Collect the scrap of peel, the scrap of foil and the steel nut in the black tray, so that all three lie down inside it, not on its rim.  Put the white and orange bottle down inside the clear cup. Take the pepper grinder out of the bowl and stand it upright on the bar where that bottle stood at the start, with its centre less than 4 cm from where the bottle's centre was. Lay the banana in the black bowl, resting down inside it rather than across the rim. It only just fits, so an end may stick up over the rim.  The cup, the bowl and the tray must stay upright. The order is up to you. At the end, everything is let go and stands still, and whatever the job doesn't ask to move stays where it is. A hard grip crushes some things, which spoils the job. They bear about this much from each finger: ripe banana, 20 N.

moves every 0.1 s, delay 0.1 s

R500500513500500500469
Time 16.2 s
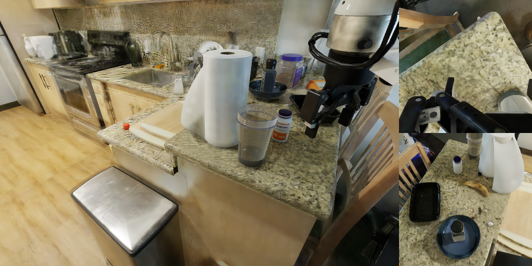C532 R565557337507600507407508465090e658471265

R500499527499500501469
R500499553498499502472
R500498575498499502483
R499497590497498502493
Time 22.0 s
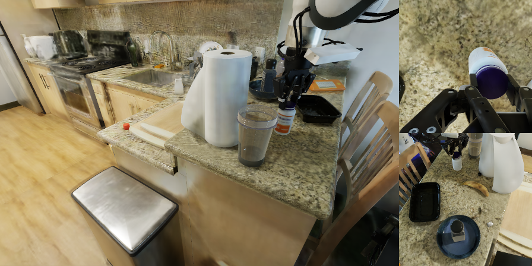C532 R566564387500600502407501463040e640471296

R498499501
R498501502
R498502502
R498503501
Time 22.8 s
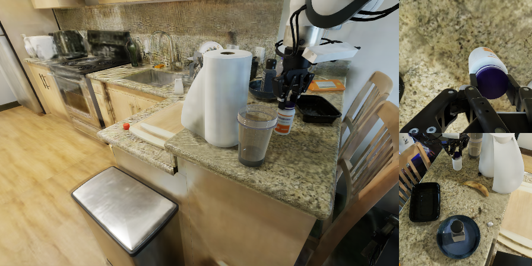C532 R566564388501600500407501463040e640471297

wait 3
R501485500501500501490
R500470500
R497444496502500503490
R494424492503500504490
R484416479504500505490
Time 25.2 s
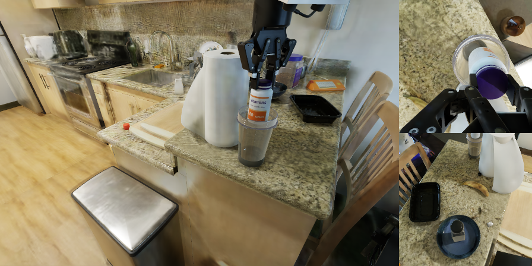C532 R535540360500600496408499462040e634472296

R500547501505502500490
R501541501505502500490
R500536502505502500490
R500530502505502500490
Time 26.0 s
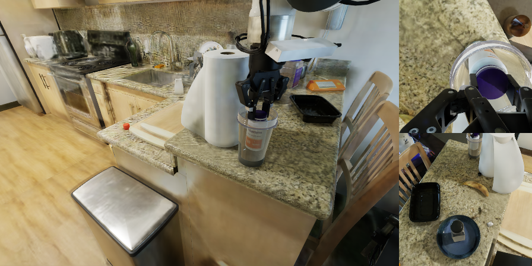C532 R535559360500600496407499462040e633472296

R498515502504501500490
R498512502504502500490
R498509502504502500490
R498507502504502500490
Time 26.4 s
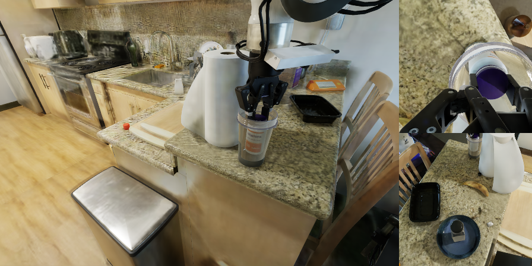C532 R535561360501600496407499462040e633473296

R498506502505501500490
R498505502505501500490
R499505501504501500490
R500503500
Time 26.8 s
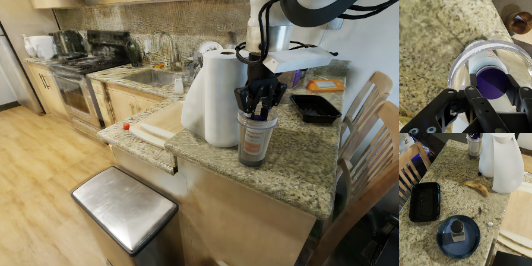C532 R535563361501600499407500463040e633473296

hold
hold
R502498500
R502498499
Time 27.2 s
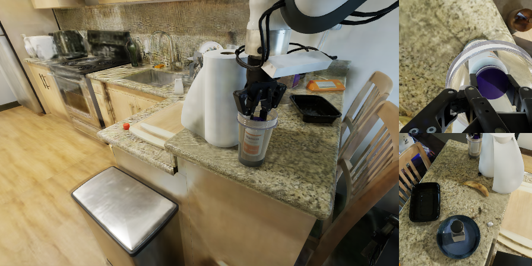C532 R534564361501600500407501463040e633473296

R502498499
R501498499
hold
hold
hold
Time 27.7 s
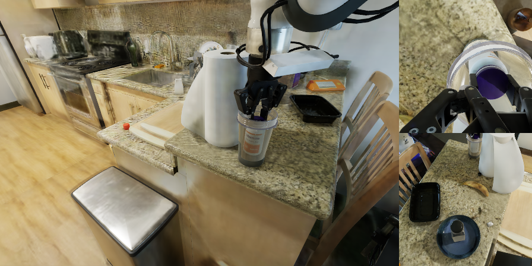C532 R535563360500600501407501463040e633472296

hold
hold
R500500500499500500514
R500500500499500500506
R500500500499500500506
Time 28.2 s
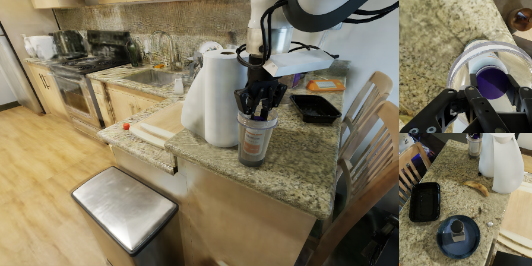C532 R535563360500600501407501463044e633472296

hold
hold
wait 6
R500489500
R500477500
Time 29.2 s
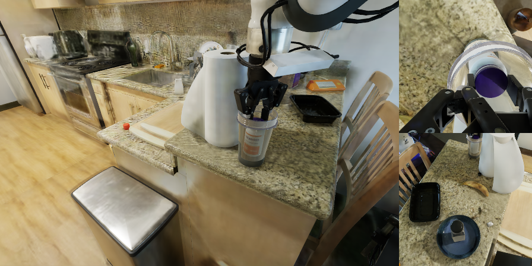C532 R535563360500600501407501464046e633472296

R502465499499501500500
R504457499
R514453497496508502500
R524453495493513503500
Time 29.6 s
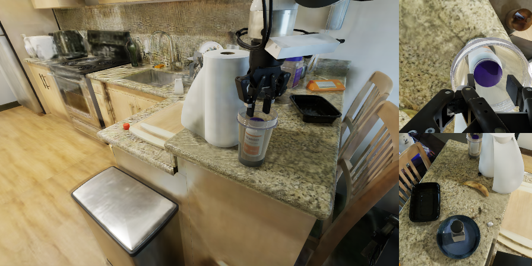C532 R535554360500600500406500465046e635472294

R535451496489521504500
R542450497487526505500
R540463507486530505500
R535477517485532505500
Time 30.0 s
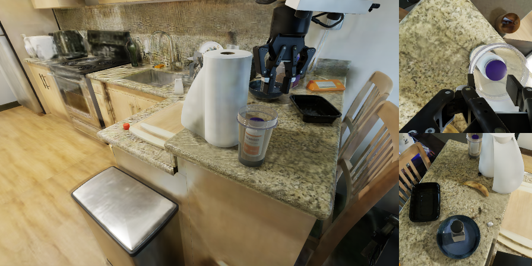C532 R545540360494599489401492485046e640470291

R524505534484533505500
R514528548483534505500
R504547560482534505490
R494557568482535506490
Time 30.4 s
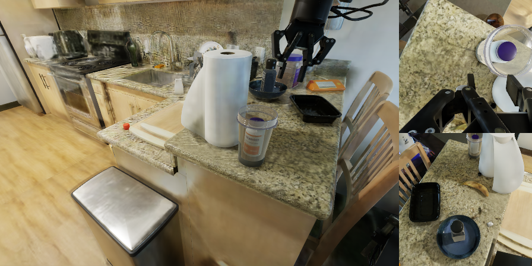C532 R554538370481596477403486520044e642470293

R485562573483535506493
R478560575483535506500
R473560569483535505500
R470561563483535505500
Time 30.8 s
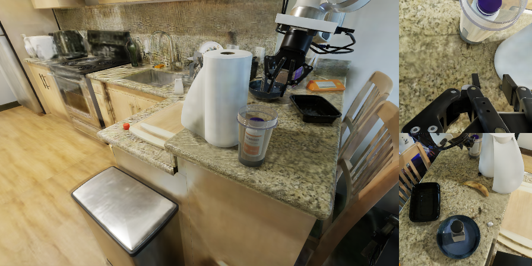C532 R553555389465588469417486554035e638475308

R470560548485532505500
R471558535486530504500
R476549521489525503500
R481541512491521502500
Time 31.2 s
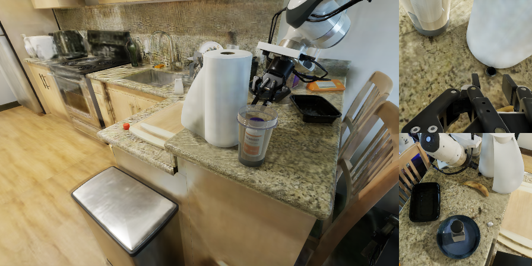C532 R546573402450581469439492579035e633482321

R486532504493516501500
R490526500495513500500
R492520498497510499500
R494517498498508499500
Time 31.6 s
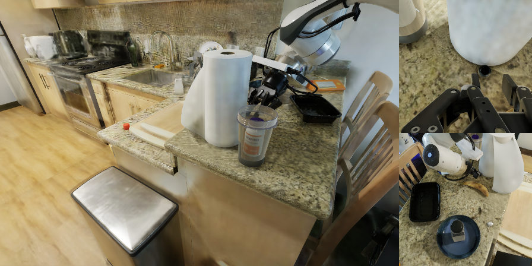C532 R542582404443577471451497587035e631485325

R496513499499506499500
R497510499499504499500
R498508500500503498500
R498508500500503498500
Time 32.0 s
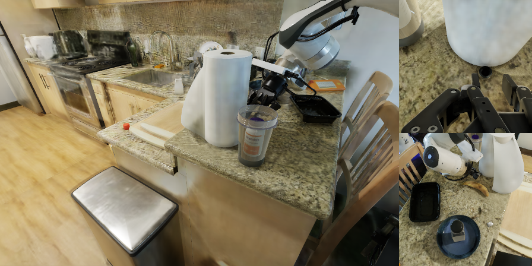C532 R541583403442576471454498589035e631485325

R498508500500503498500
R498508500500503498500
R498507500
R499505500
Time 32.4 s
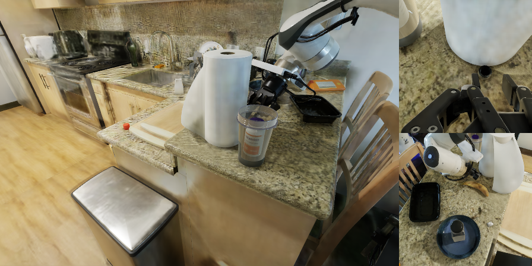C532 R541584404442576472455498589035e630485325

R500503500
hold
hold
hold
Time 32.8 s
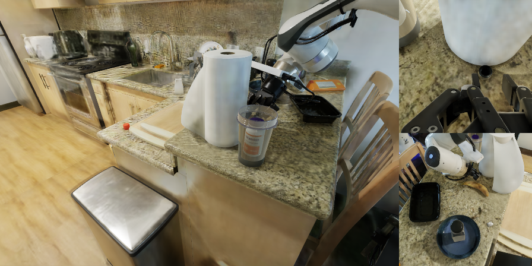C532 R541585403442577473456499590035e630485325

hold
R496504498
R491508496
R488512494
R487513494
R488513495
R490511496
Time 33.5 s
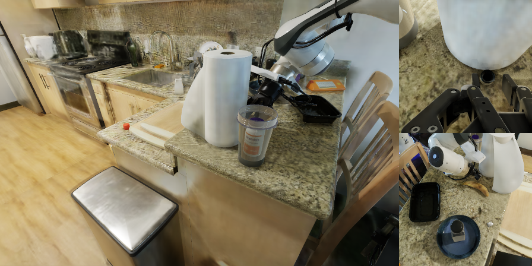C532 R538588402443577473456499590035e629486326

R492508497
R492506498
R494503499
R496501500
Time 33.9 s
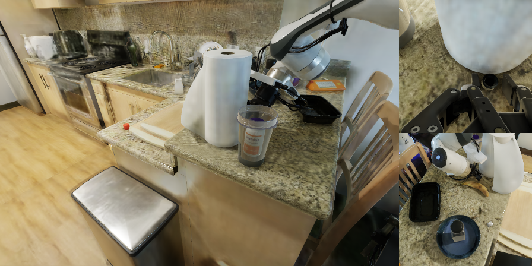C532 R536591401443578473456499590035e627487326

R497500500
R497499500
R497499500500500501465
R498500500500500501465
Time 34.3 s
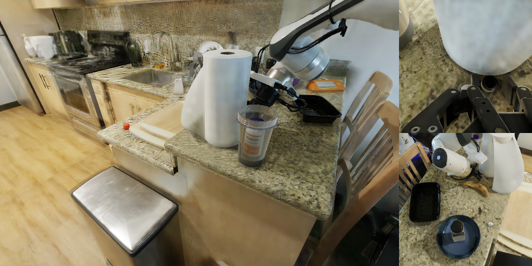C532 R535591401443577473456499590034e627487326

R499500500500500501469
R499500500500500501479
R500500500500499500481
R500501500500499500481
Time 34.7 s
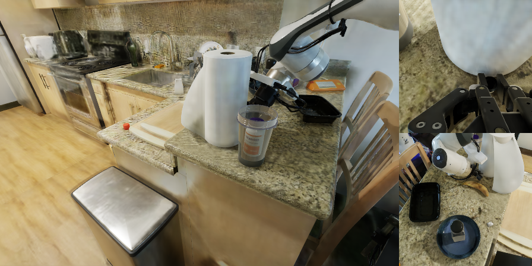C532 R535591401442577473457499590020e627487326

R500501500500499500481
R500501500
R500500500
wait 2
R506494503
R511487505
R513484506
R514482505
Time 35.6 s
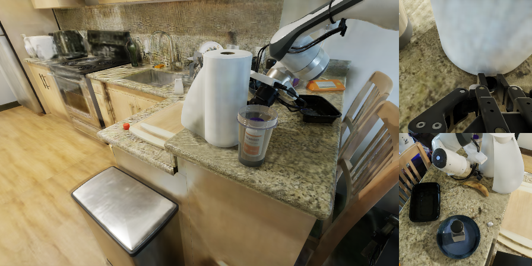C532 R535591402442577473457498590020e627487326

R513485502
R511487499
R509490497
R509491496
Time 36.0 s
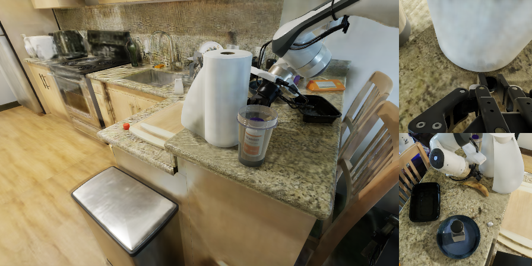C532 R537589404441576474457498590020e628487327

R509492496
R509492496
R508492497
R506494498
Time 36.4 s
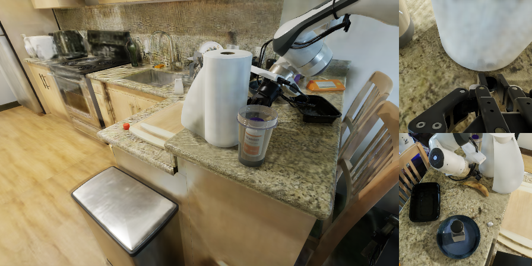C532 R538588403442577473456498590020e629486326

R503497498
R501500498
R500502498
R500503498
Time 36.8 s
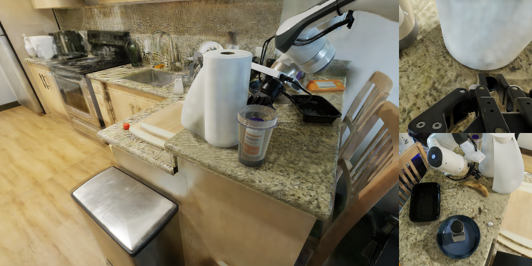C532 R539586403442577472455498590020e629486326

R500502498
R500502499
hold
hold
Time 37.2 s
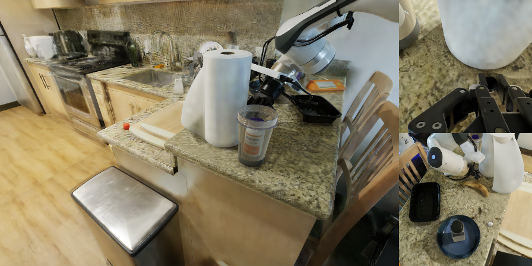C532 R539587402442577472456500590020e629485325

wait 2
R506491502501501499490
R513482503502501498490
R535476509502502498490
R556473513502502498490
R575476517501502498490
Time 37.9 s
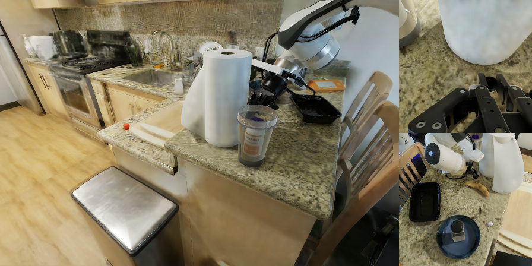C532 R543583404443578474457499590020e631484324

R585480518501502498490
R587485518501501498490
R585488518501500498490
R582491518501499498490
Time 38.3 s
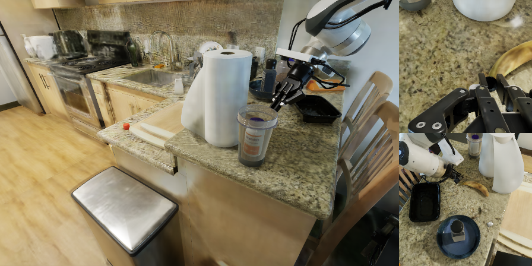C532 R569577412446581478461500592020e639480320

R580493519501499498490
R572497519501498498490
R565499519
R552503518501498499490
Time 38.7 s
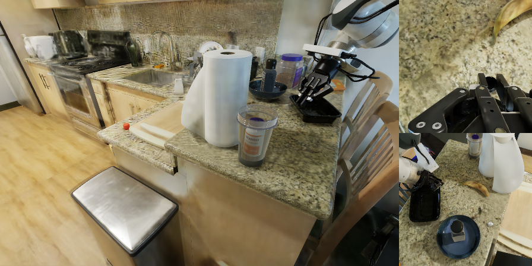C532 R594575417448583479464501593020e645478319

R543507518501498499490
R529516516501498498490
R518523514501497498490
R507527512501497499490
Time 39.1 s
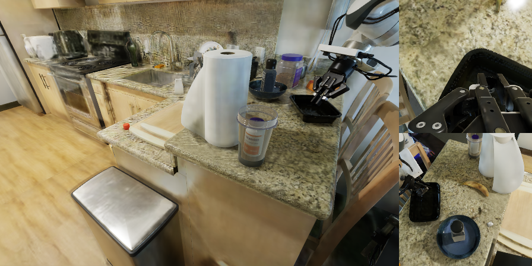C532 R608577420450584480465501594020e647479321

R502528512501497499490
R500526513502498500490
R499524513503498500490
R498520512503498500490
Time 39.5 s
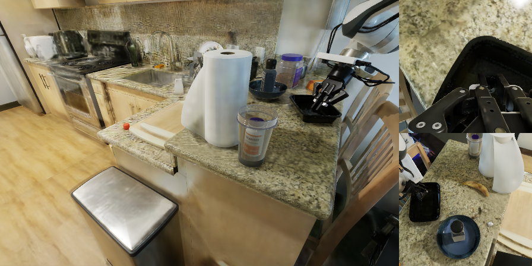C532 R610583420451585478465504594020e647480323

R497518511503498501490
R497516510503498501490
R496514510503498501490
R496511509503498501490
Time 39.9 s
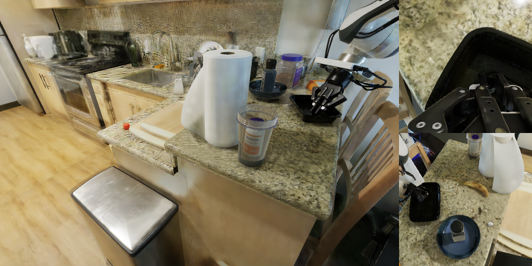C532 R610587420452585478465504594020e647481325

R496509509503498501490
R496507509503498501490
R496506509503498502490
R496506509503498502490
R496506509503498502490
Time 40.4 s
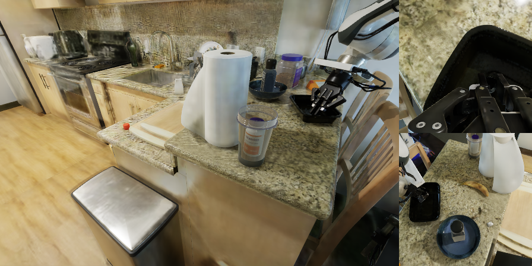C532 R610588421452585478464504593020e647482326

R496506508503499501490
R496504507
R496501505
R498499504
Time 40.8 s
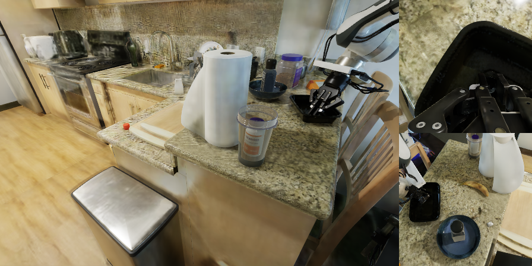C532 R610590422452585480463501593020e646482327

R499498503
R500498501
hold
hold
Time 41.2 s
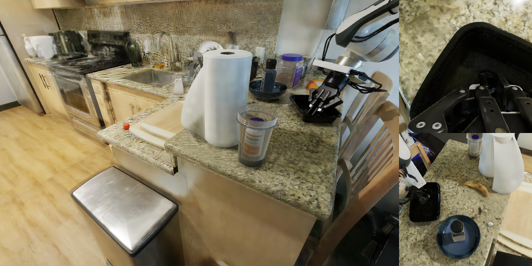C532 R609590423452585480463500593020e646483327

hold
R500500499499500500518
R500500499499500500518
R500500499499500500518
R500500499499500500509
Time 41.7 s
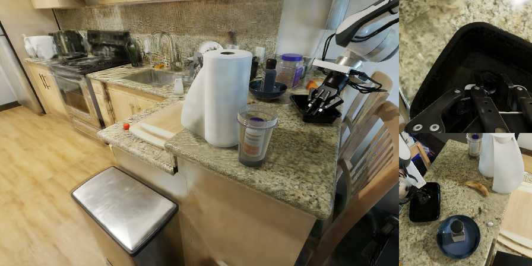C532 R609590423452585480463500593033e646483327

hold
hold
hold
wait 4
R501486500501498499500
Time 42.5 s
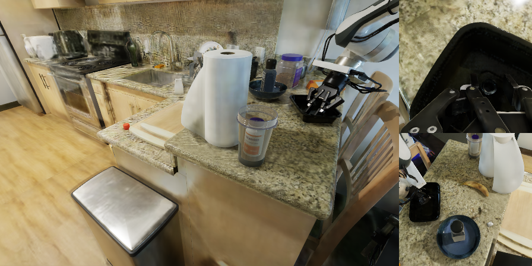C532 R609590423451585480463501593038e646483327

R501474500502497499500
R501464500505492496500
R503459498508488494500
R493460501512481490500
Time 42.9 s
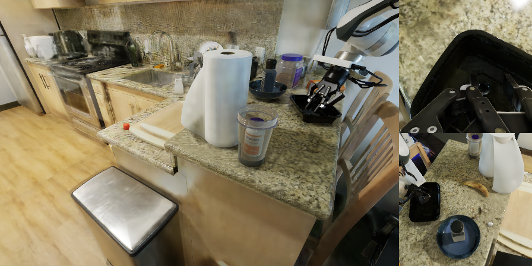C532 R609584424453586480459499591038e646482326

R483464505515477489500
R461475516517473487500
R444485526518471487500
R433496536519469486500
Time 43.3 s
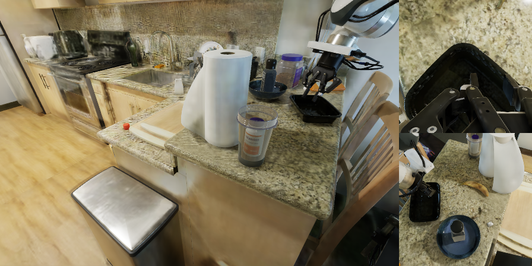C532 R601573426466592483441493580038e643481324

R428504545520469486500
R427509552521468486500
R427510555522468487500
R426509557521468487500
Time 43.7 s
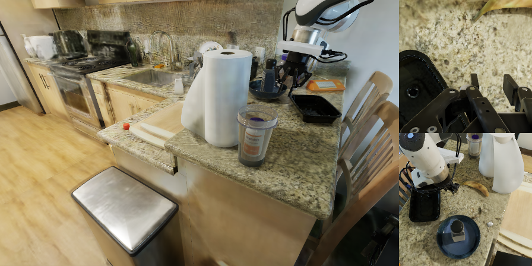C532 R579572435483598492418491557038e633487329

R425508558521469488500
R435511554519471489500
R446515548518473490500
R465517538515477492500
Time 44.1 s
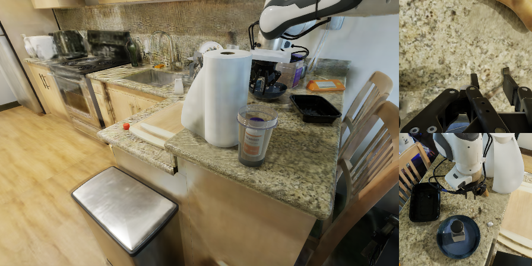C532 R558575446496600507405494529038e621500337

R478516531513481493500
R489511525510485495500
R495507519509488496500
R498504515508490498500
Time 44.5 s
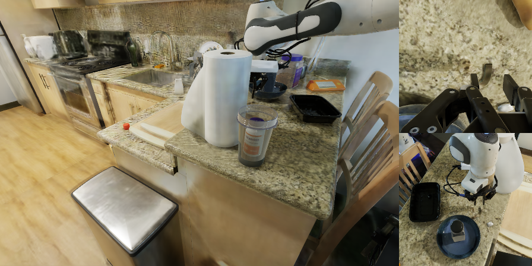C532 R550581452501599516401499513038e615509341

R499503512507491498500
R500502509505493499500
R501501506504495499500
R501500505504496499500
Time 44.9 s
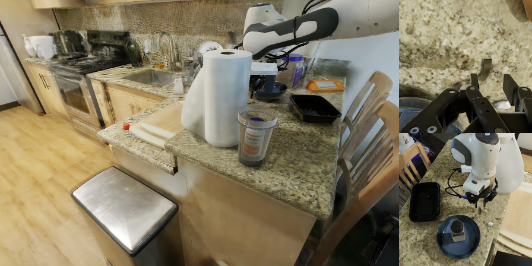C532 R550582455502598519400500508038e614510341

R500500505504496499500
R500500505504496499500
R500500504503496499500
R501500503502497500500
hold
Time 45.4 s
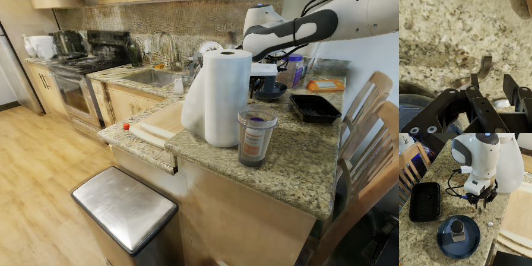C532 R550583456502598522400500506038e614510341

R501498500
R502497499
R502497498
R502497498
